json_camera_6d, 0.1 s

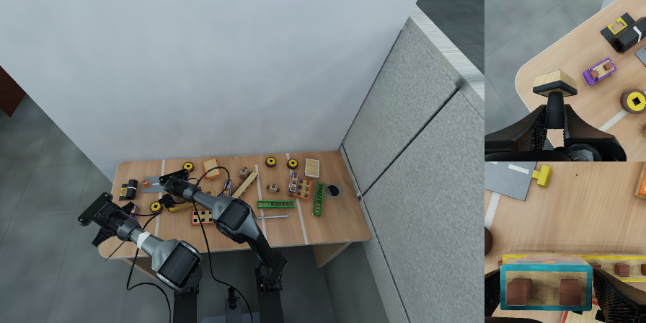R -246 155 1044, -11 34 93, 93 -29 22, 84. L -440 224 885, -34 34 87, 52 -71 48, 17. Camera 1026, 0 -56 -83
{"right": {"position": [-0.246, 0.155, 1.044], "rotation": [-0.344, -0.895, 0.283, 0.932, -0.291, 0.216], "gripper": 0.084}, "left": {"position": [-0.440, 0.224, 0.885], "rotation": [-0.785, -0.616, -0.065, 0.516, -0.709, 0.480], "gripper": 0.017}}

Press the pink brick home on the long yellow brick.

{"right": {"position": [-0.244, 0.153, 1.035], "rotation": [-0.345, -0.893, 0.288, 0.933, -0.292, 0.212], "gripper": 0.085}, "left": {"position": [-0.440, 0.224, 0.886], "rotation": [-0.785, -0.616, -0.064, 0.516, -0.709, 0.480], "gripper": 0.000}}
